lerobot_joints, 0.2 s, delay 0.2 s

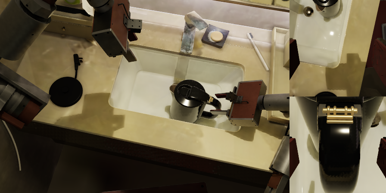R joints 111 -95 -56 -90 35 106 -84, 474 -271 10, 34 68 -65, 89 -45 1, 61. L joints -161 -103 136 -76 -63 111 23, 509 20 342, -5 -32 -94, -99 12 1, 58. Camera 65 30 947, 44 -4 -90, -10 -100 0
{"right_j1.pos": 111.2, "right_j2.pos": -94.8, "right_j3.pos": -55.6, "right_j4.pos": -90.3, "right_j5.pos": 35.5, "right_j6.pos": 106.2, "right_j7.pos": -84.2, "right_grip.pos": 72, "left_j1.pos": -161.3, "left_j2.pos": -103.4, "left_j3.pos": 136.3, "left_j4.pos": -76.5, "left_j5.pos": -63.2, "left_j6.pos": 111.0, "left_j7.pos": 22.7, "left_grip.pos": 69}

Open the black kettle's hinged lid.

{"right_j1.pos": 113.4, "right_j2.pos": -92.2, "right_j3.pos": -53.0, "right_j4.pos": -97.1, "right_j5.pos": 38.4, "right_j6.pos": 115.6, "right_j7.pos": -79.5, "right_grip.pos": 73, "left_j1.pos": -161.3, "left_j2.pos": -103.4, "left_j3.pos": 136.3, "left_j4.pos": -76.5, "left_j5.pos": -63.2, "left_j6.pos": 111.0, "left_j7.pos": 22.7, "left_grip.pos": 70}
